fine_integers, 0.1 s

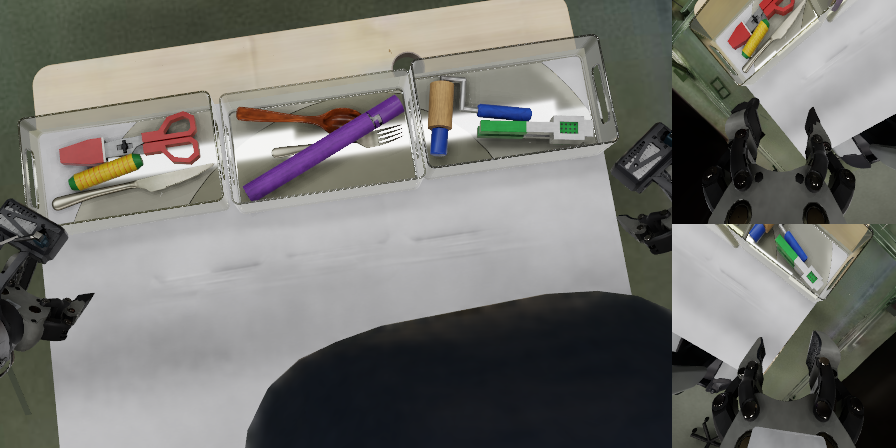R 301 -345 193, 39 26 -88, 57 -82 1, 60. L 310 336 187, 38 -27 -89, -60 -80 -2, 59. Camera 187 34 1117, 16 -2 -99, -15 -99 0
30107,-34473,19338,-27838,-8783,-6997,6010,31046,33605,18723,27705,-9391,6842,5899

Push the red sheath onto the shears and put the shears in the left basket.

30096,-34477,19324,-27826,-8791,-6989,5990,30541,33752,19101,27802,-8999,6893,5960
